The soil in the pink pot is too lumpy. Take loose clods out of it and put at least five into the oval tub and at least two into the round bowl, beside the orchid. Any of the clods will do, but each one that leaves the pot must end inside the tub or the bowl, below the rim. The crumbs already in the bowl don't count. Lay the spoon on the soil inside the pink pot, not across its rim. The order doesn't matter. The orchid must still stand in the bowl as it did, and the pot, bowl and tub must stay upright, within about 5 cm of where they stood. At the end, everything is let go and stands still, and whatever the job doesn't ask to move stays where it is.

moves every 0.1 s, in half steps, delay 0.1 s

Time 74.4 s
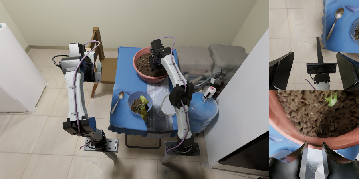C559 R532707414495589545599499513028 L437670366504588548600499493087

R525544510494522497500
R520550500486512497500
R509540505490506499500
R501526506496504500500
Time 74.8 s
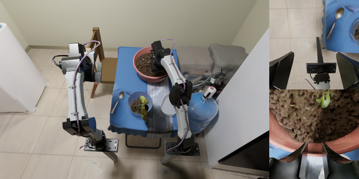C559 R535713415499591542600499505028 L437670366504588548600499493087

R498510504
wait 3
R500514502498504502500
R500526502496504500500
R500534502494504501500
R500542502492504501500
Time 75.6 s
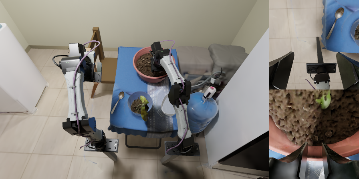C559 R535715415500592540600499504028 L437670366504588548600499493087

R500542502492504501500
R500536502494504501500
R500526502
R500522502
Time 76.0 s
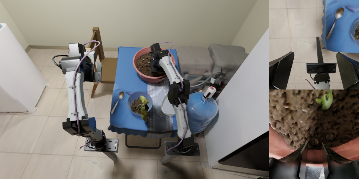C559 R535719415500593537600498504028 L437670366504588548600499493087

R500520502
R500518502
R500514502
R500514502
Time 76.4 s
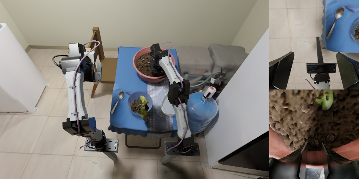C559 R535720415500593537600498504028 L437670366504588548600499493087

R500514502
R500512500
R500510500
R502508500
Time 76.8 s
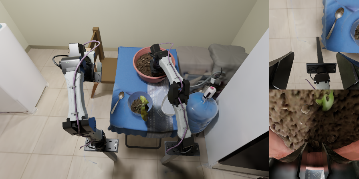C559 R535721415500593537600498503028 L437670366504588548600499493087

hold
hold
hold
hold
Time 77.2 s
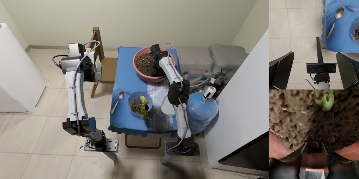C559 R535722416500593537600499503028 L437670366504588548600499493087

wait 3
R500500500498500500471
R500500500498500500471
R500498500500500500486
R500496500500500498486
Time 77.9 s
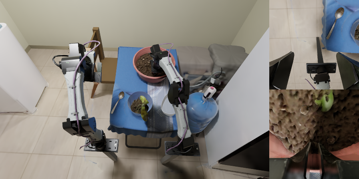C559 R535722416500593536600499503014 L437670366504588548600499493087

R500486500502498500486
R500474500504498502490
R500452496508498501490
R499432494512498503490
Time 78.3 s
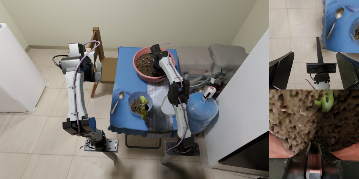C559 R535722416500593537600499503014 L437670366504588548600499493087

R494406479510482503490
R484380463510466503490
R455362450521444506490
R424352441531424509490
R401384414533408509490
R376420404533394511490
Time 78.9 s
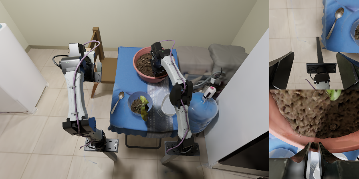C559 R531711409490592538597501523014 L437670366504588548600499493087

R370466393529390509490
R375490398527390509490
R384504403527394511490
R386506407527398513490
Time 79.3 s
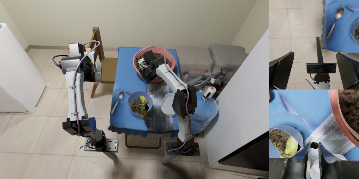C559 R514713390470591529574503567014 L437670366504588548600499493087

R390510411526410515490
R391516413524422518490
R404518423522444516490
R415520434520462516490
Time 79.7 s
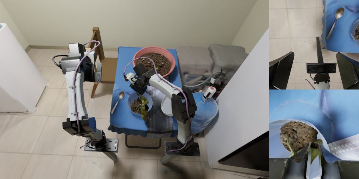C559 R500724373459590515541504591014 L437670366504588548600499493087

R435514454518480514490
R448510467515492513490
R464500484513496513490
R477500490511498509490
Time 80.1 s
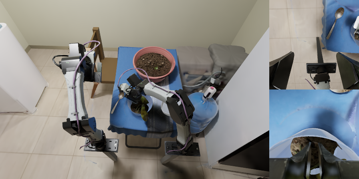C559 R492734364457590510531504595014 L437670366504588548600499493087

R496498498510498503490
R510500501510500499490
R508496501510500497490
R506492501510500499490
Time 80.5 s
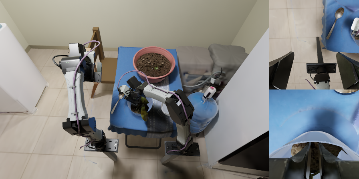C559 R492737362457589510531504595014 L437670366504588548600499493087

R500484504510498501490
R500484502510498501490
R498484502510498501490
R498484502510498501490
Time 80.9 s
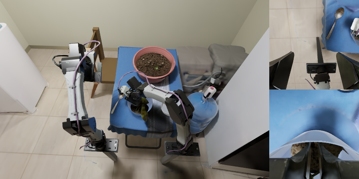C559 R493738362457590511531504595014 L437670366504588548600499493087

R498482502508498501490
R496480502508498503490
R494478503506498503490
R494484501506498503490
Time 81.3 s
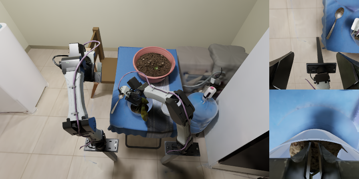C559 R493737363458590513532502595014 L437670366504588548600499493087

R496492500
hold
hold
hold
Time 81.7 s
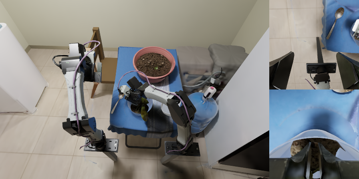C559 R493735363456589515531500595014 L437670366504588548600499493087

hold
R500502500498500500517
R500500500498500500517
R500490500498500500515
R500480500
R508458503498500498500
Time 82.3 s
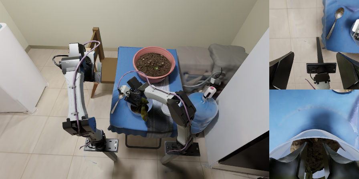C559 R493735363456589514531500595030 L437670366504588548600499493087

R515434507496502496500
R531408531494524499500
R547396551494542499500
R575402583494572501500
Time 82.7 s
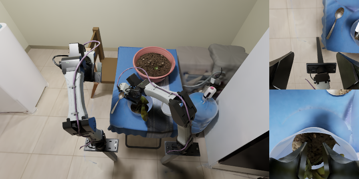C559 R493727365457589516533499594030 L437670366504588548600499493087

R591412603494596501500
R596424615498608502500
R593434621502612504500
R588450636507610507500
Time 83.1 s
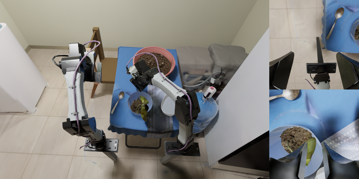C559 R504711383464586536568498573030 L437670366504588548600499493087

R587472648509608507500
R584476692522602518500
R582466731537594526500
R588488710532572521500
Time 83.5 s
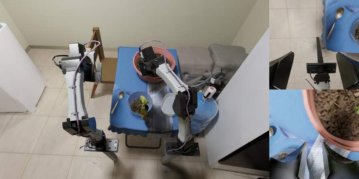C559 R514701404479580557592497538030 L437670366504588548600499493087

R591514680524552514500
R575560603502530502500
R556594553487514495500
R532608519479506494500
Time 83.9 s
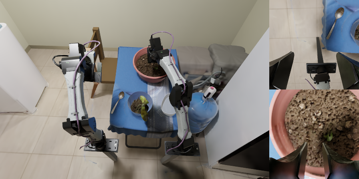C559 R529701432493570571600500509030 L437670366504588548600499493087

R519608510479504496500
R511602507481504496500
R513598505481504496500
R511586507486504497500
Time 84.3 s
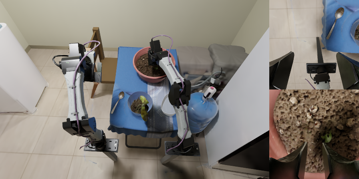C559 R530710433495575567600499508030 L437670366504588548600499493087

R511576507486504497500
R511568507488504497500
R511562509490504499500
R504556502488502499500
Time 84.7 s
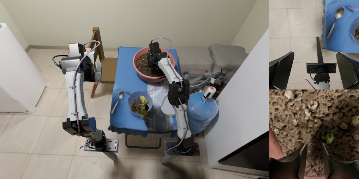C559 R530716433496577563600498508030 L437670366504588548600499493087

R498552496488500501500
R500550496488500501500
R500550496488500501500
R502550498488500501500
R502550498488500501500
R502550498488500501500
R500544496488500501500
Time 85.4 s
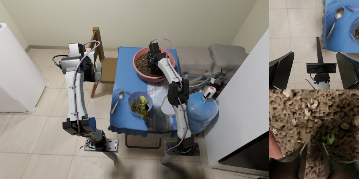C559 R530718433497578562600498508030 L437670366504588548600499493087

R502526498492500501500
R502506500
R504494502
R504494502
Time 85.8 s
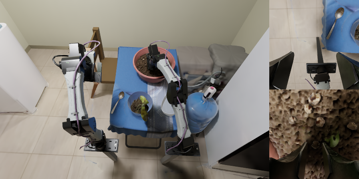C559 R530724432496581559600498509030 L437670366504588548600499493087

R504494504
R504496504
R502496504
hold
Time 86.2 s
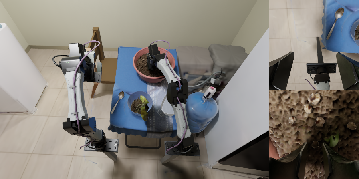C559 R530723432496581558600498509030 L437670366504588548600499493087

hold
hold
R500498500502502500469
R500498500502502500469
R500498500502502500485
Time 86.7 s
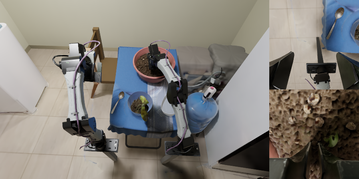C559 R530723432496581558600498509014 L437670366504588548600499493087

R500500500500502500486
R500488500502502500486
R500476500
R499452490500498500490
R498428478498496498490
R479414450496472498490
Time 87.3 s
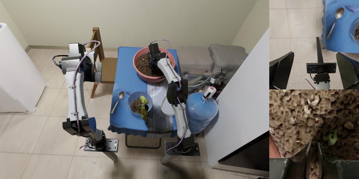C559 R530719432496580559600499509014 L437670366504588548600499493087

R458412422494450499490
R430420384498420498490
R406404365508396501490
R388414347515382505490
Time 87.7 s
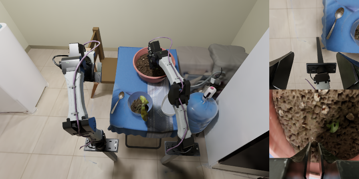C559 R528713422486584552596499527014 L437670366504588548600499493087

R381430353519378508490
R388470353517380506490
R397496356513382505490
R401514361513388505490
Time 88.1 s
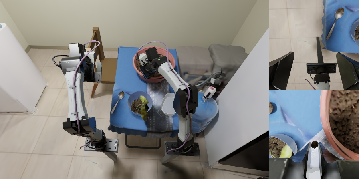C559 R513708398460584536568501573014 L437670366504588548600499493087

R402516367515394507490
R405522373517410510490
R405526381517424512490
R415530400515448513490
